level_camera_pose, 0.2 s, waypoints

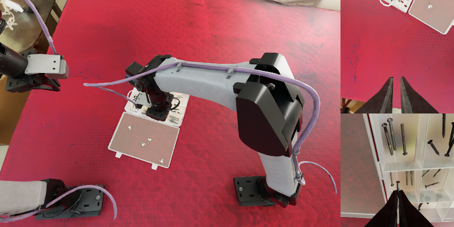R -20 523 220, 4 100 -2, 36 1 93, 2. L -327 363 240, 20 97 10, 18 6 -98, 10. Camera 562, 2 92 40, 100 -2 0
R495631305504600498536501593002 L418591310520597510518506402010

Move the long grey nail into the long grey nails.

R495625306501600499536500593000 L418591310520598510518506402009
